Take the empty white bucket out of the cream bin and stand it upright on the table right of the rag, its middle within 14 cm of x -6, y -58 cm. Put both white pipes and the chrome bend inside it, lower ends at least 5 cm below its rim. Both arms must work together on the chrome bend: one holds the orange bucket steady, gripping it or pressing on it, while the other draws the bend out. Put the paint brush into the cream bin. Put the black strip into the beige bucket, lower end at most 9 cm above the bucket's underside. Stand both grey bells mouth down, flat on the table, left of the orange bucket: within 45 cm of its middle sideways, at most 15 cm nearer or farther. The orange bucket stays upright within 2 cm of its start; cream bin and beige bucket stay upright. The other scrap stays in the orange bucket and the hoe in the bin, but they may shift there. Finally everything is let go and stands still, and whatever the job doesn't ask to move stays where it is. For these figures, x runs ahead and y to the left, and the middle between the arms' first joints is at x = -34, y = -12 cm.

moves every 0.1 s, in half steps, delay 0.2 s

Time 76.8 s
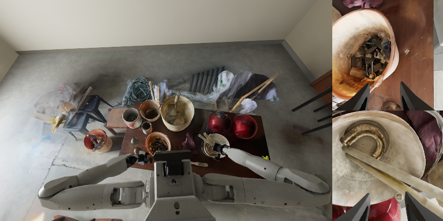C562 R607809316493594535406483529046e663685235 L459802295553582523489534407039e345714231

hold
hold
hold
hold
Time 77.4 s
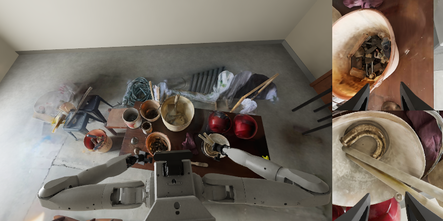C562 R607809316493594535406483529046e663685235 L459802295553582523489534407039e345714231

done
